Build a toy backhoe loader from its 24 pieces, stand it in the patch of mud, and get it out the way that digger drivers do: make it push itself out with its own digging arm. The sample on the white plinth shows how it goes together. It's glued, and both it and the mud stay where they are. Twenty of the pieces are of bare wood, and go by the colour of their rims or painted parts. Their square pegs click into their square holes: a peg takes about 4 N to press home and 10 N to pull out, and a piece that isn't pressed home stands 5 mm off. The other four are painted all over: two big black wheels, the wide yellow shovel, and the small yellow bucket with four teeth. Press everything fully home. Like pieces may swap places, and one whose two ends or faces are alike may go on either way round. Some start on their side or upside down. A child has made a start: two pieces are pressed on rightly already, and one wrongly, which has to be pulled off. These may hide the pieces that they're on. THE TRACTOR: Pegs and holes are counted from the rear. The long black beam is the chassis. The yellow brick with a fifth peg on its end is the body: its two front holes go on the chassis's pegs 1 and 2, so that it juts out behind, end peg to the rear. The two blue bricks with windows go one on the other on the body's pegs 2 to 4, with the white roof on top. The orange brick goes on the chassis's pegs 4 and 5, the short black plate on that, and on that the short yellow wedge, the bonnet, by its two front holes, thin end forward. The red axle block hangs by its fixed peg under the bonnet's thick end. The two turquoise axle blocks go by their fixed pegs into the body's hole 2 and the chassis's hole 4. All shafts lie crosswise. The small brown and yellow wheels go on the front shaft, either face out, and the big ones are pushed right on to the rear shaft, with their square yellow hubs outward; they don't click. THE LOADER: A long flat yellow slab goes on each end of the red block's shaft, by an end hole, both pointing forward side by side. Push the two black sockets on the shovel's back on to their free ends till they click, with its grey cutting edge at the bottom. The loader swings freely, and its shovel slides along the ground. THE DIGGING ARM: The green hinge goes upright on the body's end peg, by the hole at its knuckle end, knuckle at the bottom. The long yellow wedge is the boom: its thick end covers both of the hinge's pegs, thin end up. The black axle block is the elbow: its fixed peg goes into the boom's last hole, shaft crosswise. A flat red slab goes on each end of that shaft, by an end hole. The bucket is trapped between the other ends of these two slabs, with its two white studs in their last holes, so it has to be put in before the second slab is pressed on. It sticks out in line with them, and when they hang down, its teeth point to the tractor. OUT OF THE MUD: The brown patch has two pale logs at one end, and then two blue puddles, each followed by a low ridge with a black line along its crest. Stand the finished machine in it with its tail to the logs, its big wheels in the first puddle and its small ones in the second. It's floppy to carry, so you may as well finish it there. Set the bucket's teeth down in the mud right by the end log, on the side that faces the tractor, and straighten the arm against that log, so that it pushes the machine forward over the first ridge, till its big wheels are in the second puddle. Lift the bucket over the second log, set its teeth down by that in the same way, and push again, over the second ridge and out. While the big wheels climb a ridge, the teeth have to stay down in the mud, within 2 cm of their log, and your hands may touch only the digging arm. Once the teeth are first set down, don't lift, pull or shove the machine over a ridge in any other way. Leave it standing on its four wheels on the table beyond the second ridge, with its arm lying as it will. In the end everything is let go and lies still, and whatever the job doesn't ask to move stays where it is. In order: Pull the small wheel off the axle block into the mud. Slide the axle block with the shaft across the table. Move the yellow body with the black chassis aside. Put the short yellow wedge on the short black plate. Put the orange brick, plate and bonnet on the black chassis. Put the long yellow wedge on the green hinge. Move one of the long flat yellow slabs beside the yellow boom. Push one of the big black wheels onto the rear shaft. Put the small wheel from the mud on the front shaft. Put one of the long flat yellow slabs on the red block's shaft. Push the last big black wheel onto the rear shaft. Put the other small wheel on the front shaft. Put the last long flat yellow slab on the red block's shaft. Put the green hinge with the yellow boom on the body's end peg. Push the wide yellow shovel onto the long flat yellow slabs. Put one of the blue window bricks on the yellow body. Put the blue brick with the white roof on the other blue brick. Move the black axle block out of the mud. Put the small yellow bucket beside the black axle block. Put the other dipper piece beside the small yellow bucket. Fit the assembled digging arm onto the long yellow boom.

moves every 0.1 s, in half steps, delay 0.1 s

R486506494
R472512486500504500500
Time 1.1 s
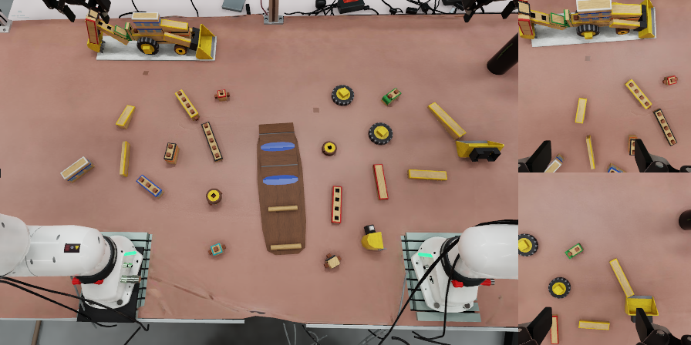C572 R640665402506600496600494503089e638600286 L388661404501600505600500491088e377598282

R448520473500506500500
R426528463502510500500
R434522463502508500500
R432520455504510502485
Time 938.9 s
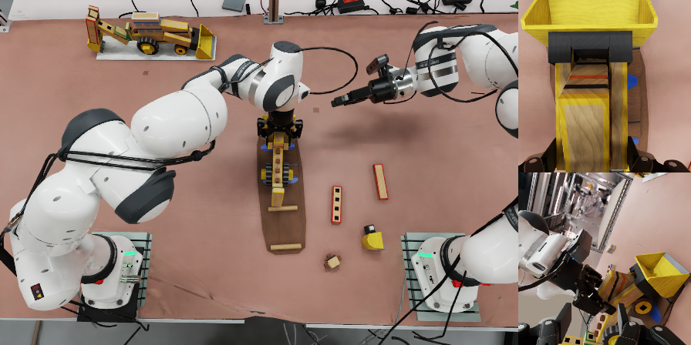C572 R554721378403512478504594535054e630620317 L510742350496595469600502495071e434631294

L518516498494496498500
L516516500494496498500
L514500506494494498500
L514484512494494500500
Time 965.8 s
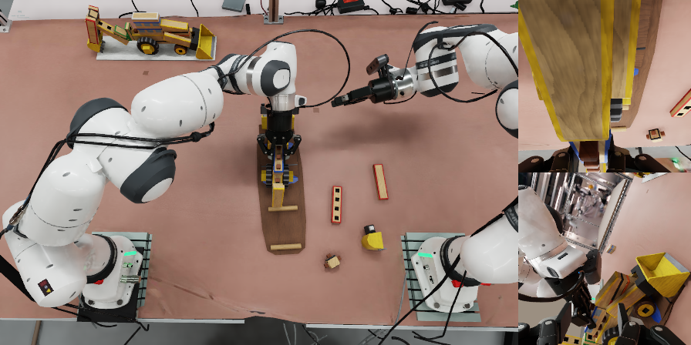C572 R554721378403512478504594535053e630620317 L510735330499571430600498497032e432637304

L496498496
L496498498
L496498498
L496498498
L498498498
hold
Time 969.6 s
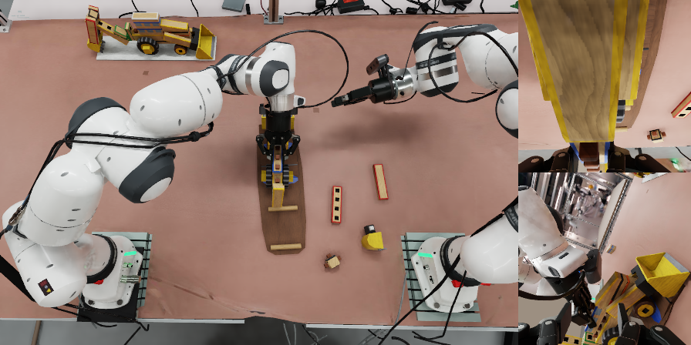C572 R554721378403512478504594535053e630620317 L509735330499571430600499498032e432636304

L502510502
L502510502
L502510502
L502506502
L502504502
L502500502
L502496502
L504496504
L506496508
L506496508
L504496506
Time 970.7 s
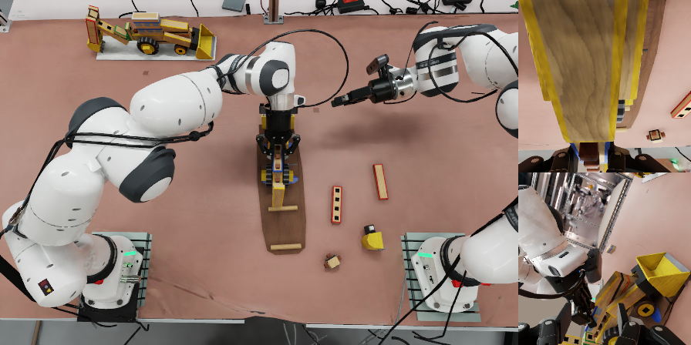C572 R554721378403512478504594535053e630620317 L509735330499571430600499498032e432637304

L502498504
L502496502
L502494502
L502492502
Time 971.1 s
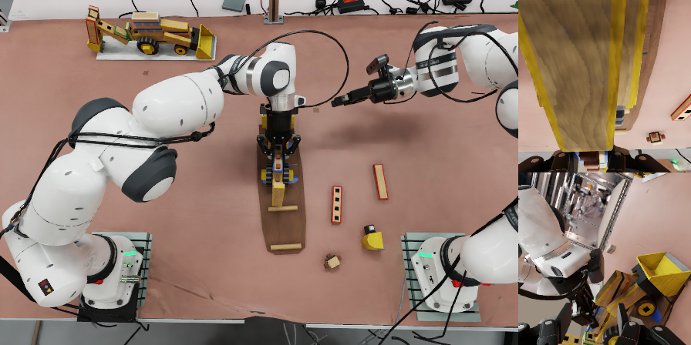C572 R554721378403512478504594535053e630620317 L510736331499571430600499498032e432638305

L500494502
L500494502
L500496502
L500498502
hold
L500500502
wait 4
L500508502
L500516504
L498522504
L498530504
L496538506502500500490
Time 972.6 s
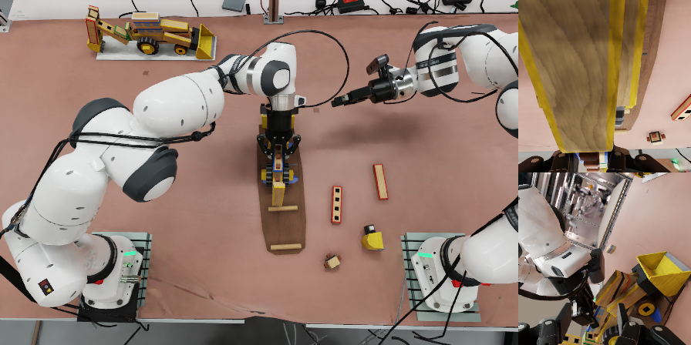C572 R554721378403512478504594535053e630620317 L510736331499571430600499497032e433638305

L496544506
L496550506504500502490
L494558508
L494564508
L492570510
L492572510506500502490
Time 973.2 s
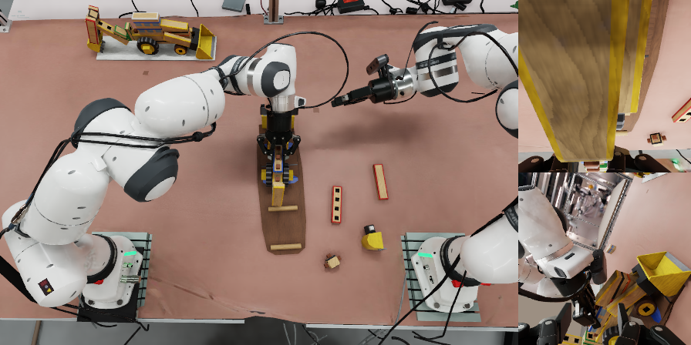C572 R554721378403512478504594535053e630620317 L510738331498571429600499497032e433639305

L490576512508500502490
L490576512508500502490
L490576512508500502490
L490576512508500502490
L490576512508500502490
L494560510506500502490
L496542508504500500490
L498528506
L500514504502500498490
L500508504
L500502502
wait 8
L500500504500500498514
L500500506500500498512
L502500506500500498512
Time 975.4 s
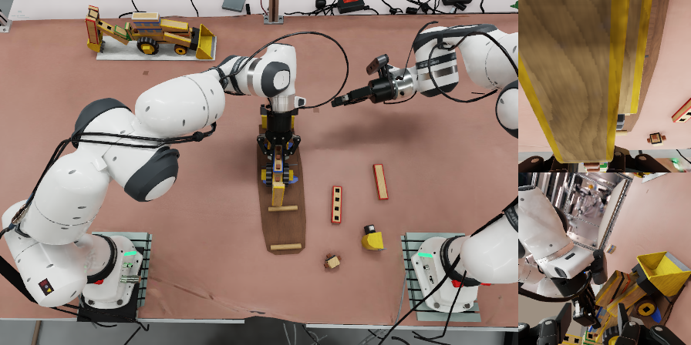C572 R554721378403512478504594535053e630620317 L510738331499571429600499497034e433639305

L500498504500500498508
L498488502
L498478506
L500462518
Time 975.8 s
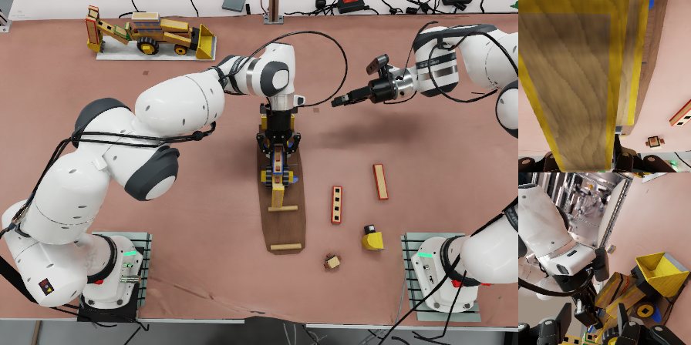C572 R554721378403512478504594535053e630620317 L510739333500572430600498498044e433640306

L500450530
L498442534
L496442536496502504500
L492442522496502504500
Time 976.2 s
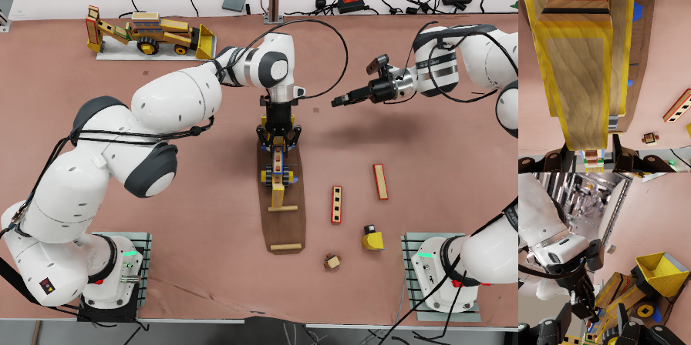C572 R554721378403512478504594535053e630620317 L510733338502572431600496498044e432640307

L488442508496502506500
L462442496500500502500
L436442487504498498500
L432444481
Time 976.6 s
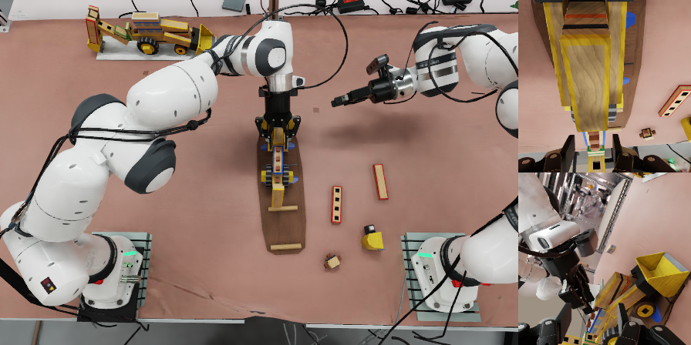C572 R554721378403512478504594535053e630620317 L509728342503573431600495498044e430639308

L412444475506498492509
L402446469508500488509
L390450465510500486508
L404456459508500490500
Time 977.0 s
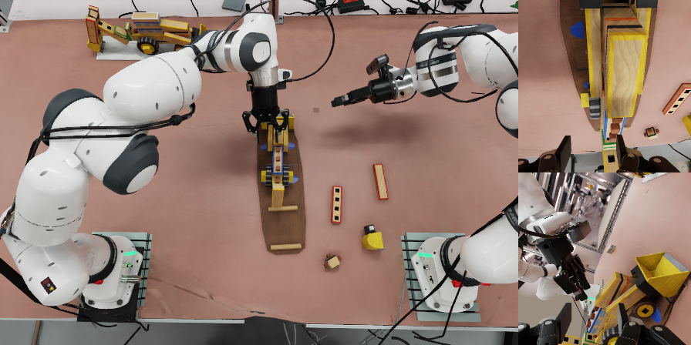C572 R554721378403512478504594535053e630620317 L500724344507576435600490499053e424628305

L402460455508500490500
L400466457510500490500
L394470459512500488500
L410474459510502490500
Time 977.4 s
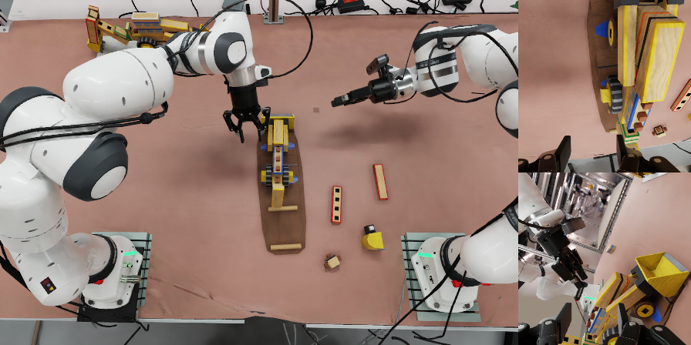C572 R554721378403512478504594535053e630620317 L487720344512579440599484499053e416616298

L406472457510502490500
L404474459512504490500
L396476461514504488500
L414476461510502490500
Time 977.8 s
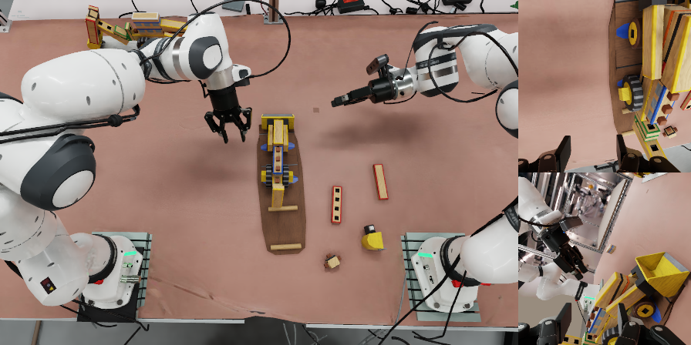C572 R554721378403512478504594535053e630620317 L475720344516582445598480498053e407608292

L412476459510504490500
L408478461512504490500
L400480463514506490500
L416480463510504490500
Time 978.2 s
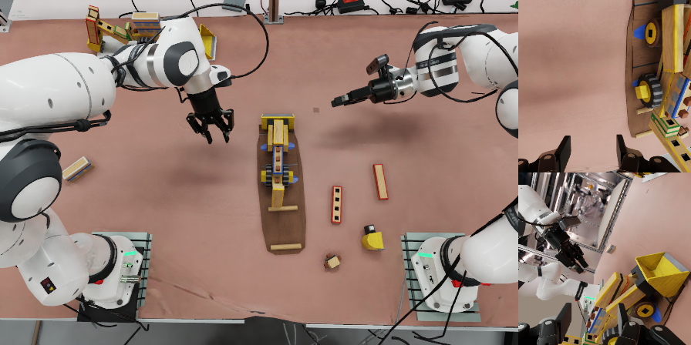C572 R554721378403512478504594535053e630620317 L463719343518585451597476494053e398602286

L414478463510506490500
L410480463512506490500
L402484465514508492500
L418484465510506492500
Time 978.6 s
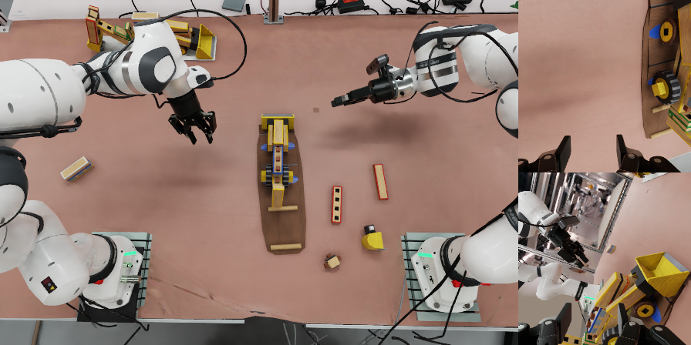C572 R554721378403512478504594535053e630620317 L450719343520588457596474490053e389599281

L418484463512506492500
L414486465512508492500
L406488465514510492500
L422486465510508492500
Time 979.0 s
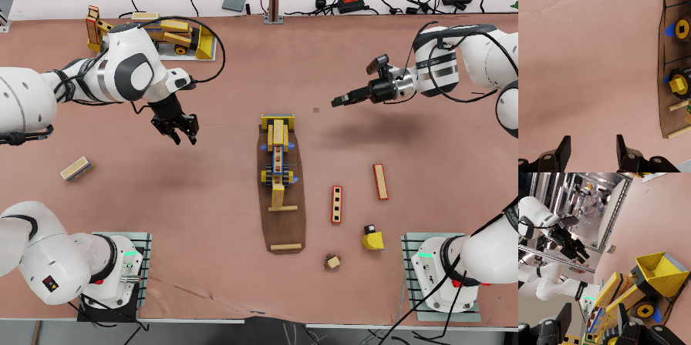C572 R554721378403512478504594535053e630620317 L439719343520590462595473486053e381596276

L420488465512508492500
L418490467514510494500
L410494467514512494500
L428492467510510494500
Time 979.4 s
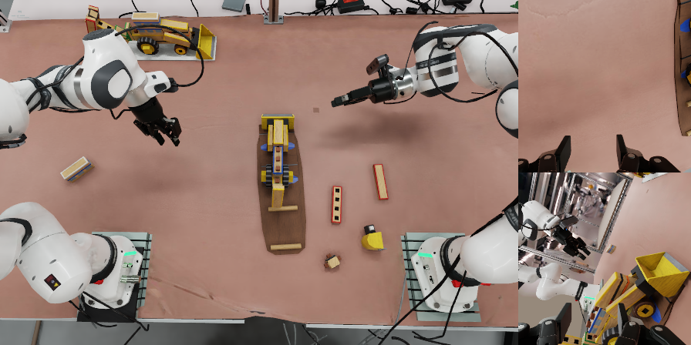C572 R554721378403512478504594535053e630620317 L425720342519593468594473478053e372595269

L426492465512510494500
L422494467512512494500
L414498469514512496500e443508421
L430496469512510494500e453508430
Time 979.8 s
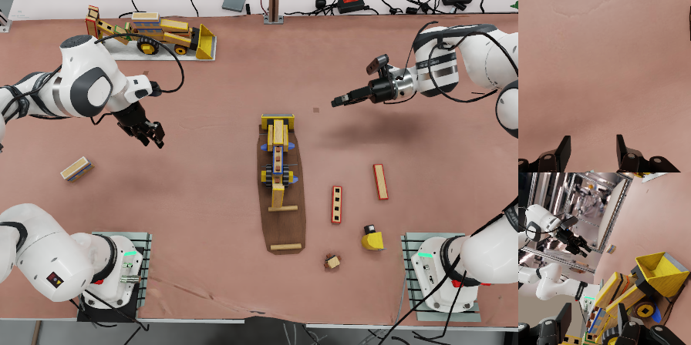C572 R554721378403512478504594535053e630620317 L412721342518595473592474472053e366596263

L428498469512510496500
L426500469512512498500
L418502471514516498500
L436500471512512496500
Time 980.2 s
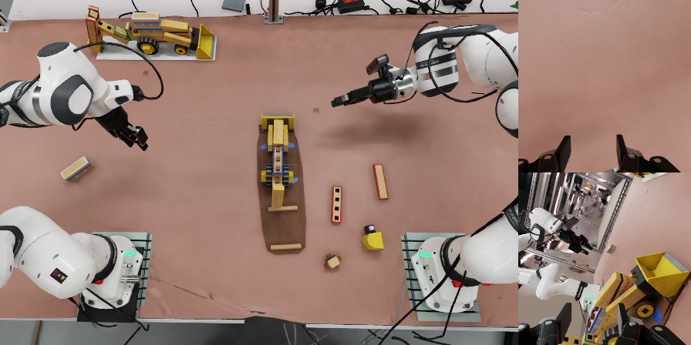C572 R554721378403512478504594535053e630620317 L400722341516596478591477465053e362596257

L434502471512512496500
L430504471512514498500
L420506473514516498500
L438504473510512498500
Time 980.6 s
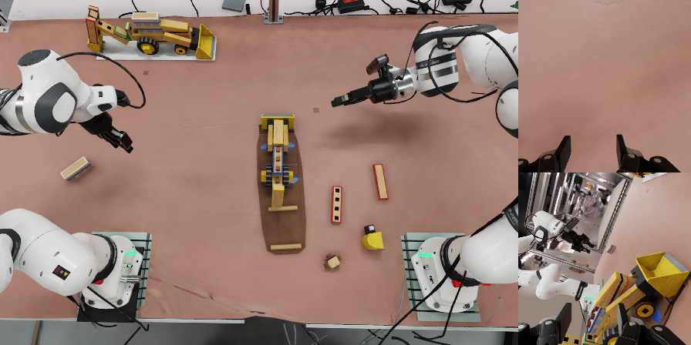C572 R554721378403512478504594535053e630620317 L389724341514597482589479458053e359597252

L438506473510512498500
L434508475512514498500
L424512477512518500500
L442508475510514498500
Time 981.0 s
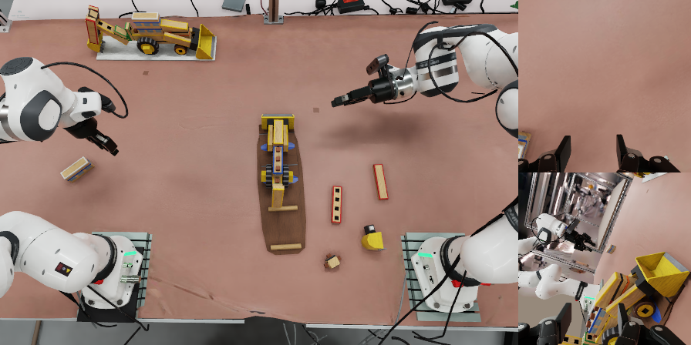C572 R554721378403512478504594535053e630620317 L375726340511598486585484450053e358598248

L442510475510514498500
L438512477510516500500
L428516477512518502500
L444512479508514500500
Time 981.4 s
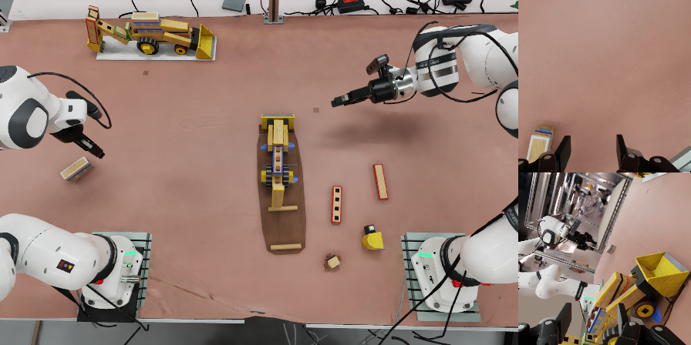C572 R554721378403512478504594535053e630620317 L365729340508599489582487444053e357598246

L444516479508514500500
L440520481508516500500e482510476
L430528481508518502500e482508484
L446526481506514502500
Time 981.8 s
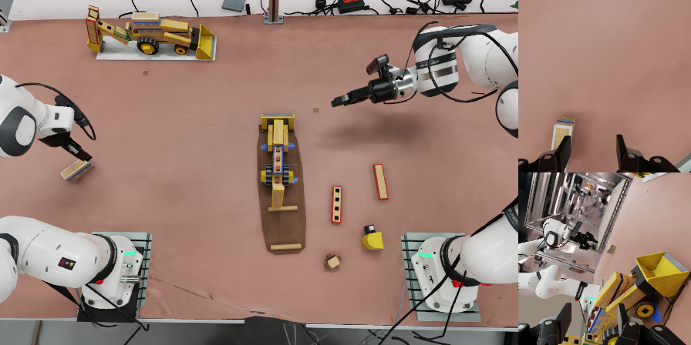C572 R554721378403512478504594535053e630620317 L353731339505600493577492437053e356599244

L444532483506514502500
L444536485504514504500
L440540485502514506500
L454536484500510506500
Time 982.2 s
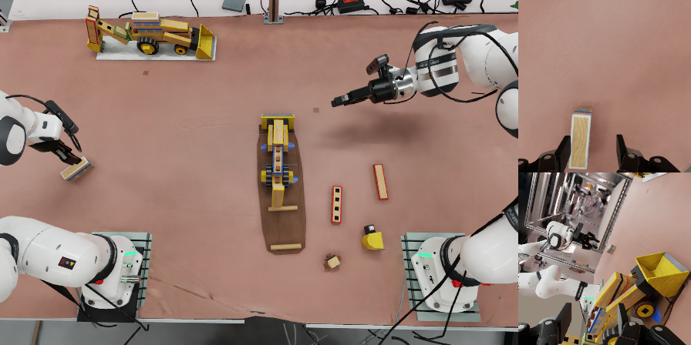C572 R554721378403512478504594535053e630620317 L343735339504600499572496431053e354600244

L460536484498510506500
L468534486498508504500
L470534486498508504500
L474532486498506504500
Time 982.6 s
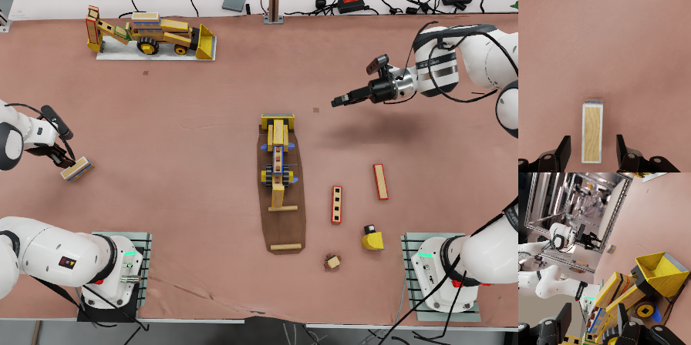C572 R554721378403512478504594535053e630620317 L335739338501600501568500427053e355599248

L484524488496504502500
L492524490
L498524492496504502500
L500526494
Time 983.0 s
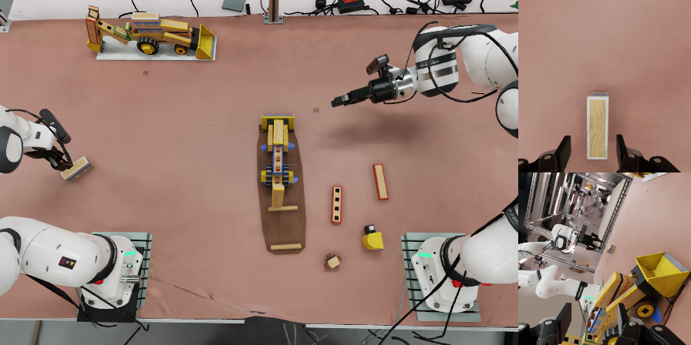C572 R554721378403512478504594535053e630620317 L332742337500600501567501426053e355598252

L502524492e496498528
L504526490e496498528
L506524490
L504518492
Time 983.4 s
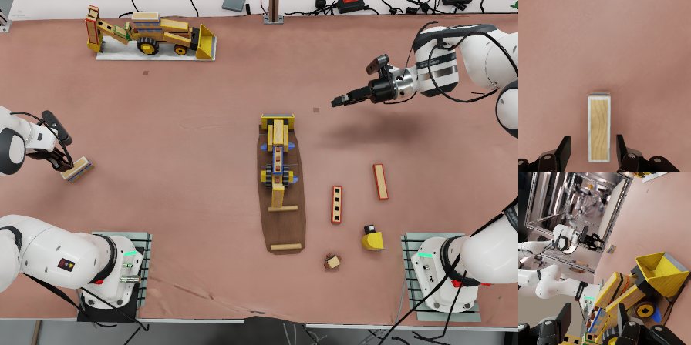C572 R554721378403512478504594535053e630620317 L331744338500600501566501425053e355598255

L504514492
L504512492
L504510492
L506508492
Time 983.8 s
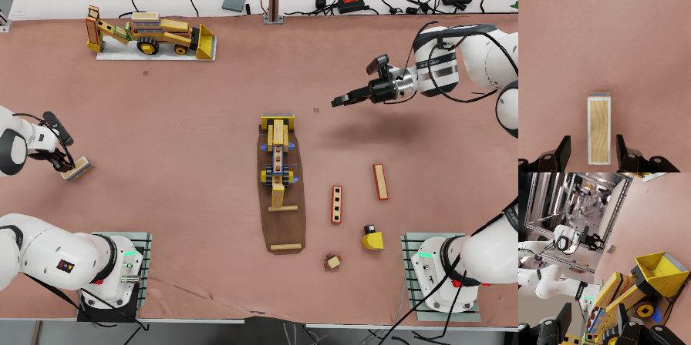C572 R554721378403512478504594535053e630620317 L331745338499600501566501425053e355598257

L506508492
L506506492
L504506492
L504504494
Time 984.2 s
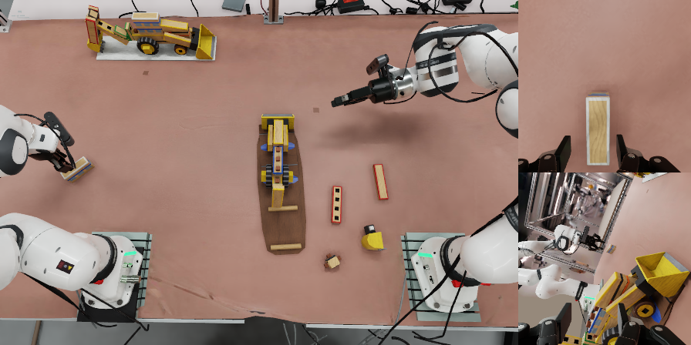C572 R554721378403512478504594535053e630620317 L332746337499600500566501425053e355598258

L504502494
L504500496
hold
hold
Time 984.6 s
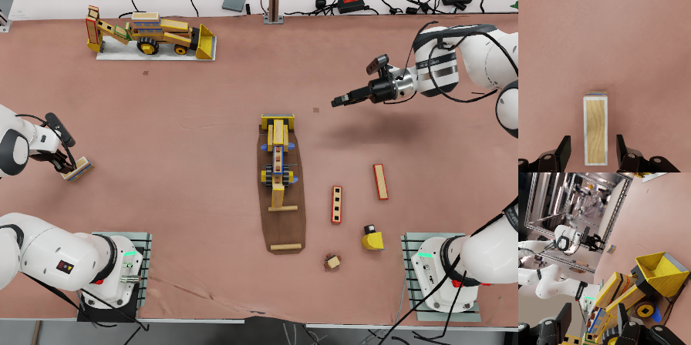C572 R554721378403512478504594535053e630620317 L332747337499600500566500425053e355597258

hold
L500506500
L500512498
L498528498
L498544500
L496552502
L490552500
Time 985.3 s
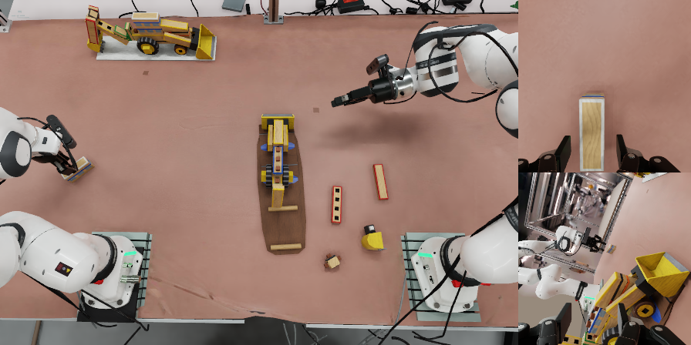C572 R554721378403512478504594535053e630620317 L333750336502600500567499425053e356597262

L484546500498504506500
L482538502498504508500
L480530502498504510500
L476526500498504512500
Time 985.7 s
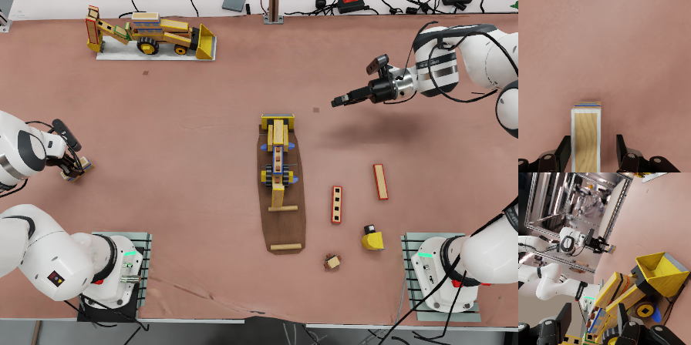C572 R554721378403512478504594535053e630620317 L334756336505600500567497426053e363597276

L476518500498502512500
L478516502500502508500
L480514504
L482510506
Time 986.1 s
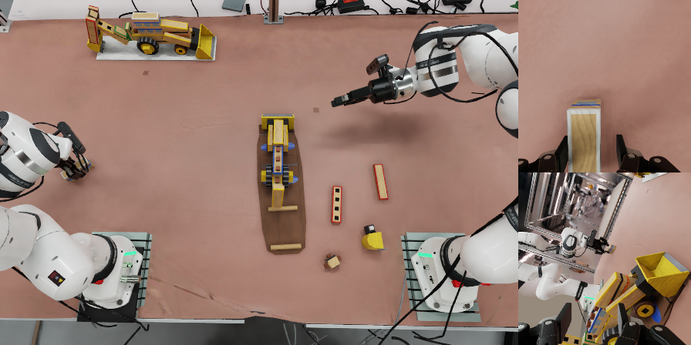C572 R554721378403512478504594535053e630620317 L334759335501600499566498425053e372599285

L484508504
L484506506
L486504506
L488502506
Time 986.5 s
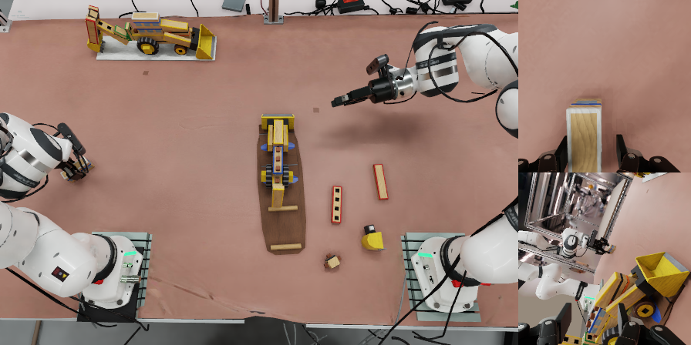C572 R554721378403512478504594535053e630620317 L333761335501600499566498425053e373600288

L488500506
L488500506
L488500506
L490500506
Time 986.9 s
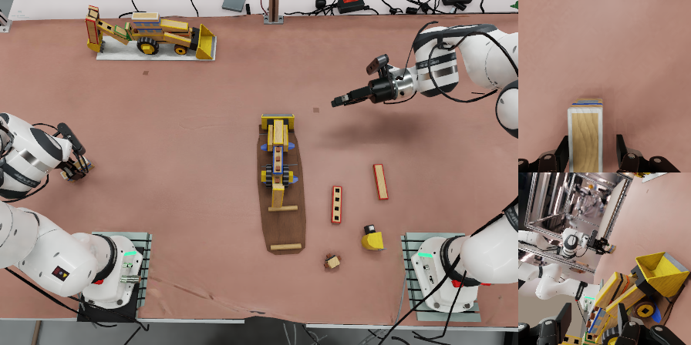C572 R554721378403512478504594535053e630620317 L333761336501600499566499425053e373600288

L492502502
L494502502
hold
hold
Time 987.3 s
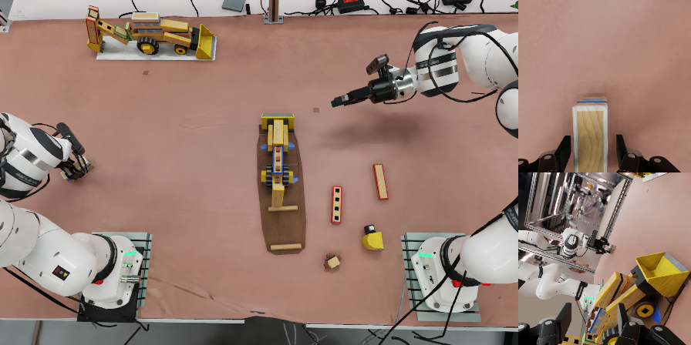C572 R554721378403512478504594535053e630620317 L331761336500600500566500425053e374600289

hold
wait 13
L504498500
L504496500
L504496500500500500460
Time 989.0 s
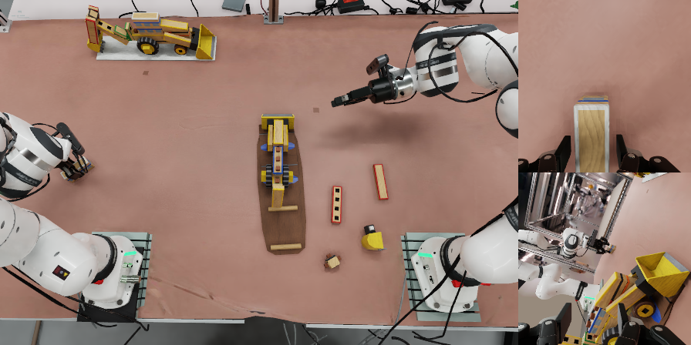C572 R554721378403512478504594535053e630620317 L331761336499600500566500425053e374600290

L504496500500500500460
L504496500500500500460
L506496500500500500463
L506496500500500500468
